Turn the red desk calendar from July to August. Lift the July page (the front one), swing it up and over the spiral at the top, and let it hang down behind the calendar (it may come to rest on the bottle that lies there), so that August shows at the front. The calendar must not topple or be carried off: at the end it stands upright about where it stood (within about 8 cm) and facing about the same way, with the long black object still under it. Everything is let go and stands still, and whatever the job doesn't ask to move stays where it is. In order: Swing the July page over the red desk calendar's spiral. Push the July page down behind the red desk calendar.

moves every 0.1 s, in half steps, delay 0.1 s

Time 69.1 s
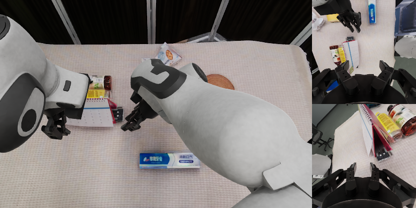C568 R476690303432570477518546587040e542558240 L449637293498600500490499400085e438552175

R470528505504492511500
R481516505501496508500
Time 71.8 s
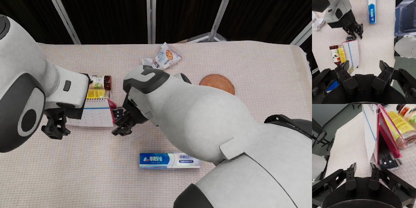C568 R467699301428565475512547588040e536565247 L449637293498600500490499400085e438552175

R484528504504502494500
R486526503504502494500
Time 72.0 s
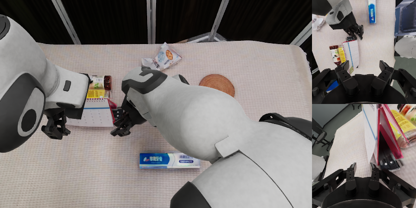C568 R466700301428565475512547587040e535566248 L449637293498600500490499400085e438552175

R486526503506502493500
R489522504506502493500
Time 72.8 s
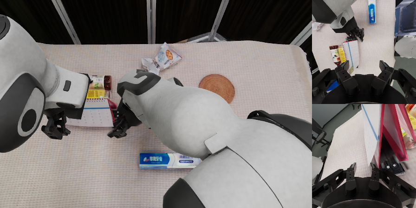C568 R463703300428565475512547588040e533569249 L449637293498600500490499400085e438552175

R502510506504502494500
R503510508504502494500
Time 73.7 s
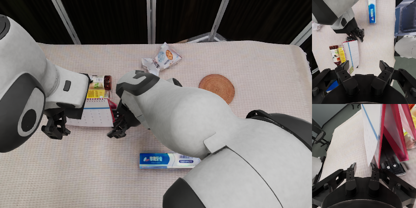C568 R462704301429566476513546588040e533569250 L449637293498600500490499400085e438552175

R501504504
hold
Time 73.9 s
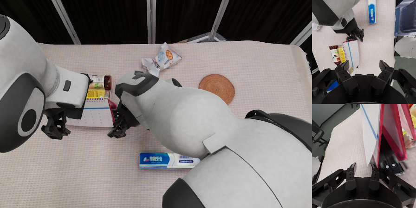C568 R463704301429567477514545588040e533569249 L449637293498600500490499400085e438552175

hold
hold
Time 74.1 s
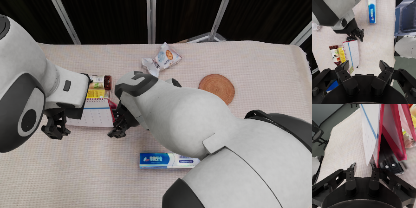C568 R463704301429567477514545588040e533569249 L449637293498600500490499400085e438552175

hold
R498492494496500500500
R497486491490500502500
R491472482478502504500
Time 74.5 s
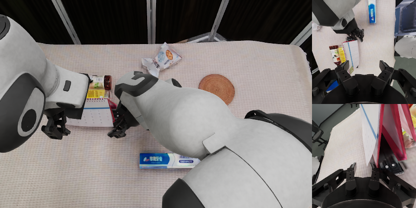C568 R463704301429567477514545588040e533569249 L449637293498600500490499400085e438552175

R487456475469502507500
R485438465454504513500
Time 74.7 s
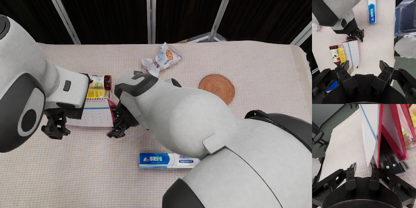C568 R461703300428565475515550585040e533569250 L449637293498600500490499400085e438552175

R489426459444506516500
R494414455434512518500
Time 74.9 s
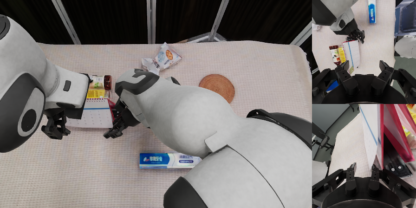C568 R459699298425558469515560578040e535569250 L449637293498600500490499400085e438552175

R500404453428516518500
R502394454421522518500
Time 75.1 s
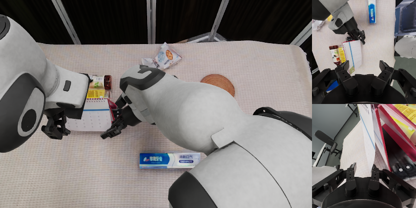C568 R458695296422551465515570570040e536569251 L449637293498600500490499400085e438552175

R502386454414528517500
R503378463411536512500
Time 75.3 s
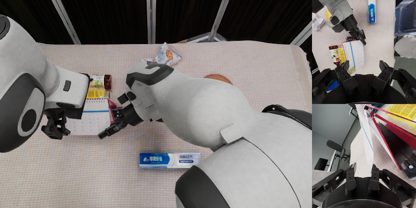C568 R457687294416538461515585550040e539568252 L449637293498600500490499400085e438552175

R503372467407540509500
R505366479405540503500
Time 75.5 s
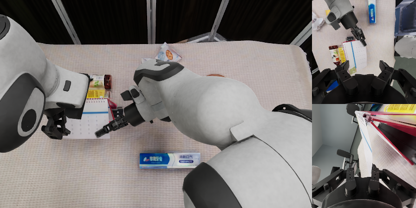C568 R457680293411527463517595527040e541566251 L449637293498600500490499400085e438552175

R507362489404538499500
R510364505403536497500
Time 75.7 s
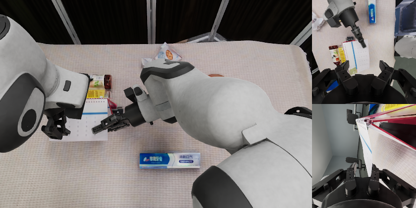C568 R456672293408519467519598503040e544563249 L449637293498600500490499400085e438552175

R511368517402536495500
R513380536400532494500
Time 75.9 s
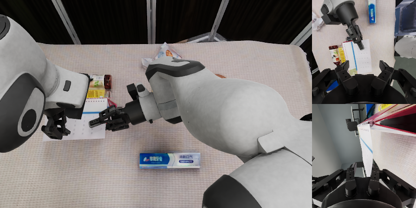C568 R456663296405514472520595477040e546560246 L449637293498600500490499400085e438552175

R514390550400530494500
R513408565401528496500
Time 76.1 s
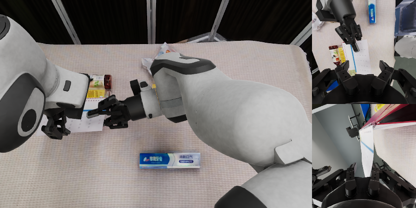C568 R456656301403510479519586453040e548558243 L449637293498600500490499400085e438552175

R512424574401526496500
R508448585401522496500
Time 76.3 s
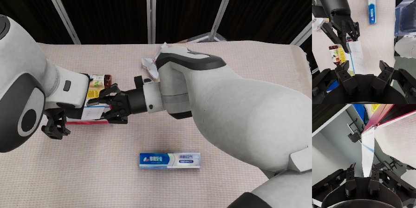C568 R457652305402508483517576437040e549557242 L449637293498600500490499400085e438552175

R507466593401520498500
R504490597401520498500
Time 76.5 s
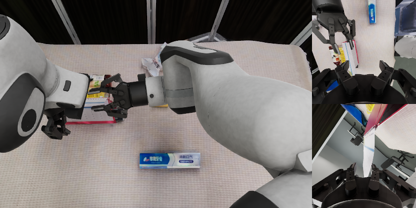C568 R458647313401505489512552416040e550557243 L449637293498600500490499400085e438552175

R502512599401520498500
R499534596401520498500
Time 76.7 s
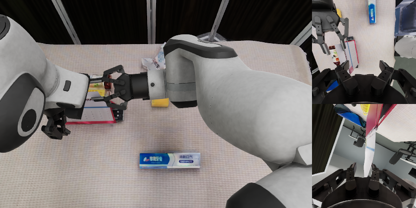C568 R458647321400504494507530405040e550559245 L449637293498600500490499400085e438552175

R497544591401518498500e496544559
R494552583402518500500e497546556
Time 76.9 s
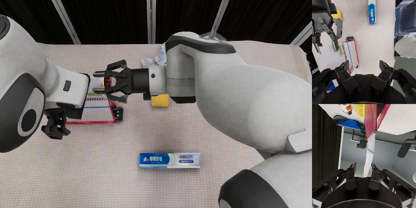C568 R459650327400504499501506400040e549562249 L449637293498600500490499400085e438552175

R492554577402518500500
R491560569403520502500
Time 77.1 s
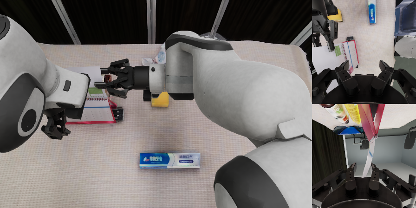C568 R459654333400505503496481402040e549565253 L449637293498600500490499400085e438552175

R490564559403520502500
R491570546404520501500
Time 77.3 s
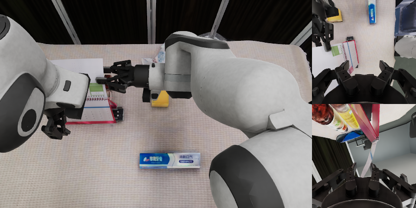C568 R459659338401507508490458410040e548568256 L449637293498600500490499400085e438552175

R492572535404518501500
R493572522407518502500
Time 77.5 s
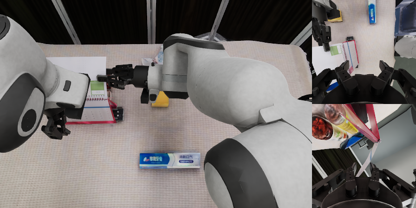C568 R458665340401509511485437423040e547570258 L449637293498600500490499400085e438552175

R494570513411518503500
R495562504418518503500
